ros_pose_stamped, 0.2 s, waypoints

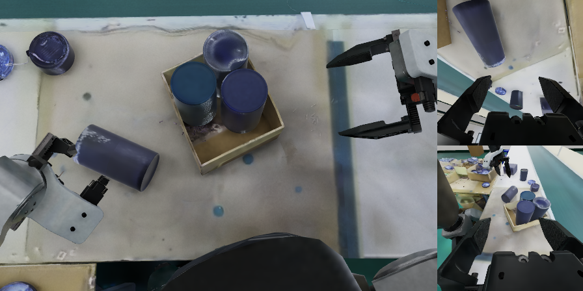R 214 -191 191, 21 89 -41, 97 -25 -4, 81. L 265 184 113, 28 3 -96, -53 84 -13, 82. Camera 98 9 717, 21 -8 -97, -35 -94 0
right_pose: {position: {x: 0.2141, y: -0.1906, z: 0.1909}, orientation: {x: -0.669, y: -0.507, z: -0.421, w: 0.345}}
right_gripper: {position: 0.0810}
left_pose: {position: {x: 0.2649, y: 0.1836, z: 0.1134}, orientation: {x: -0.282, y: 0.949, z: -0.027, w: 0.138}}
left_gripper: {position: 0.0815}

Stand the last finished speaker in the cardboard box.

right_pose: {position: {x: 0.2177, y: -0.1945, z: 0.1938}, orientation: {x: -0.672, y: -0.501, z: -0.428, w: 0.338}}
right_gripper: {position: 0.0816}
left_pose: {position: {x: 0.2648, y: 0.1836, z: 0.1132}, orientation: {x: -0.281, y: 0.949, z: -0.027, w: 0.138}}
left_gripper: {position: 0.0821}
